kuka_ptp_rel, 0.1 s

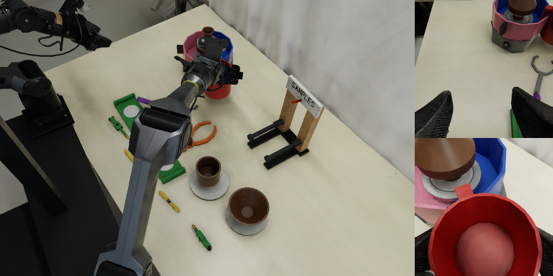R joints 42 137 -110 8 23 -13, 475 117 113, 49 50 -71, 73 -68 3, 88. L joints 9 36 -21 -5 31 7, 212 323 215, 74 9 -67, 11 -99 -1, 60. Camera 48 -518 870, 30 48 -82, 85 -52 1

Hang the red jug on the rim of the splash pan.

R: PTP_REL {A1 0.07, A2 -0.03, A3 0.06, A4 -0.38, A5 -0.12, A6 0.28}
R: GRIP(52.5)
L: GRIP(59.7)
